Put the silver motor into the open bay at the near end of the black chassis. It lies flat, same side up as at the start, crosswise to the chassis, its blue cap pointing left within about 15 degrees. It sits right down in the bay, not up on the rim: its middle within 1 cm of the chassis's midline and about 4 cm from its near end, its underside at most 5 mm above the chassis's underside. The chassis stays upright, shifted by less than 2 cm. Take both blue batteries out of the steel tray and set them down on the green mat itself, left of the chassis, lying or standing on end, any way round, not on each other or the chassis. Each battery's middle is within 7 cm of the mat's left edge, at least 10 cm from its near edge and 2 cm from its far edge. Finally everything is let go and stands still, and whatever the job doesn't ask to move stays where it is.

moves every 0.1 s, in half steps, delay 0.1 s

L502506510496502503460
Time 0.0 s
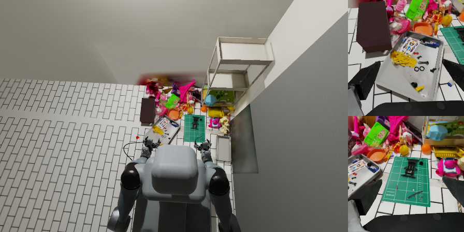C569 R560829321493555583600500509102e578756175 L457835330515558580598501480101e425759185

L505514518493504505460
L509526545488512510460e459550565
L512540562483516516460e448568597
L513546587479520521460
L521556593474522521472
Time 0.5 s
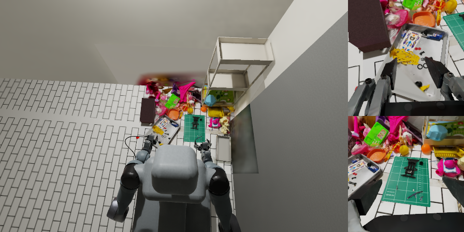C569 R560829321493555583600500509102e578756175 L458843338516569570595507471041e417767201

L518556603475524523487
L517560600474524525500
L498580595466530537500e326394874
L475592604463530544500e410370877
L452594619463528548500e484356853
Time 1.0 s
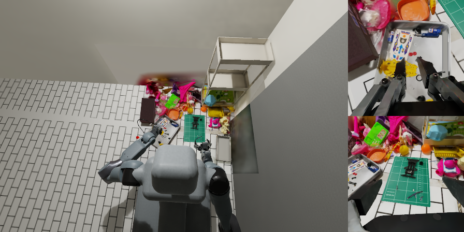C569 R560829321493555583600500509102e578756175 L471855357520583551586509451021e395770255

L445590634464528549500e549348830
L440584644470524548500e595362781
L443574652475522541500e631386732
L444556640489514532500e623428652
L456540608499504520500
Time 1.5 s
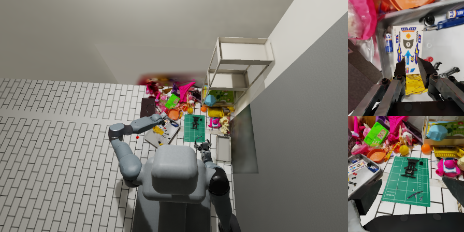C569 R560829321493555583600500509102e578756175 L472875379506597525571513430021e406749312

L478540540498500508500
L492526521
L493514510e521488517
L497508501e515486514
L496498504
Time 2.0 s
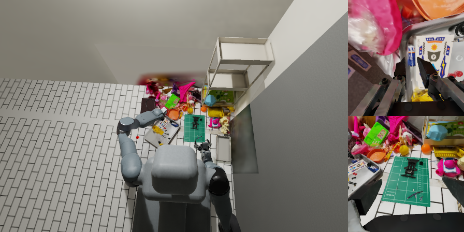C569 R560829321493555583600500509102e578756175 L468881388501597524569517430021e419746321

L496498503
hold
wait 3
L501502498500496500500
L499506497500494500500
L502512492498492499500e515494510
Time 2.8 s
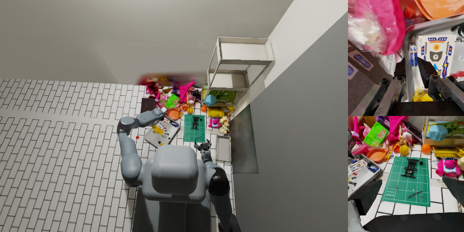C569 R560829321493555583600500509102e578756175 L467881389500597525570518431021e419745321

L502514492497492501500e519492512
L501508498501496503500
L500510500
L502516496e517494511
L502514496e522488515
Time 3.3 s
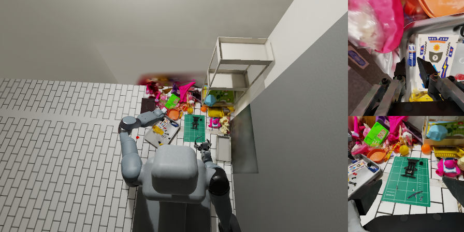C569 R560829321493555583600500509102e578756175 L467884388499597524574517435021e422745323

L499510502
L498512504
L502512501
L501514498
L498516499e522496509
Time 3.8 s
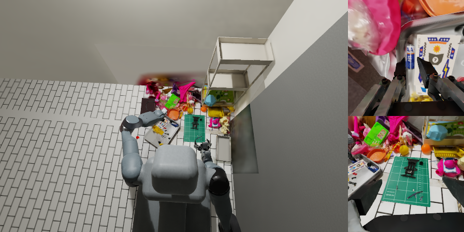C569 R560829321493555583600500509102e578756175 L468887388499597524574517434021e426744324

L498514499e522494511
L496510503
L499508502
L500506500
L499504497
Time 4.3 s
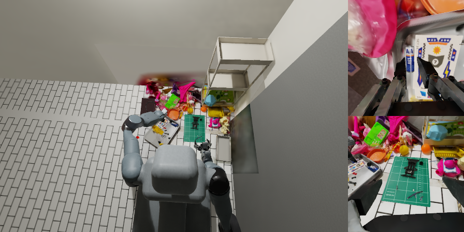C569 R560829321493555583600500509102e578756175 L468889388499597524573517434021e429744325

L499502497500500500479
L499502497500500500479
L499502497498500499487
L499502497498500499487
L498502499500500500487
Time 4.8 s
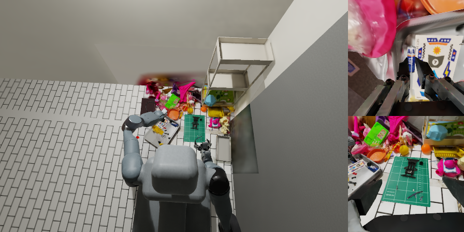C569 R560829321493555583600500509102e578756175 L468889388499597524574517434013e428744325

hold
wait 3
L501488498
L501474498
L510448498
L520428501
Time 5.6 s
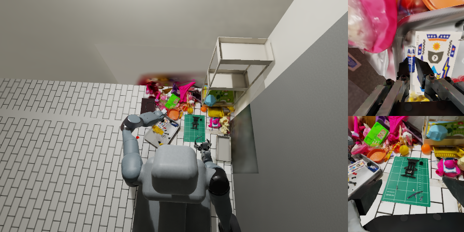C569 R560829321493555583600500509102e578756175 L467887387498597524573518434013e427742326

L558440486497502496490e499454520
L586462471496502494490e524470519
L607484459496506494490
L607496455495504493490
L614500454495504493490
